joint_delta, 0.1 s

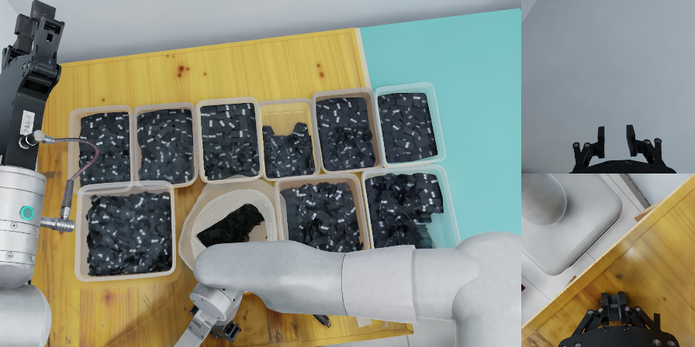R joints 68 17 -106 -90 6 22 59, 275 38 12, -20 17 -96, 67 75 0, 12. L joints -46 11 16 -123 -88 25 71, 536 116 588, 98 -19 3, -15 -68 72, 26. Camera 241 -43 1020, 29 -4 -96, -15 -99 0

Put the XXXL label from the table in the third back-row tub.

R504537518450510521483493 L500500500500500500500501
